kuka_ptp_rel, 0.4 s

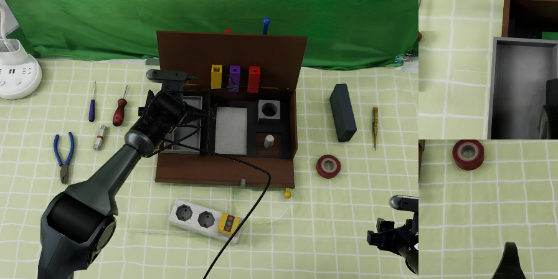R joints -16 55 -37 16 42 -24, 249 -328 176, 57 1 -82, 1 -100 -1, 47. L joints -27 124 -105 18 53 -34, 498 124 100, 44 4 -90, 3 -100 -2, 11. Camera 11 9 1027, 42 3 -91, 7 -100 0

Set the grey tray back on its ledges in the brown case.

R: GRIP(48.5)
L: PTP_REL {A1 0.07, A2 2.97, A3 -4.83, A4 -0.32, A5 1.62, A6 0.48}
L: GRIP(0.0)
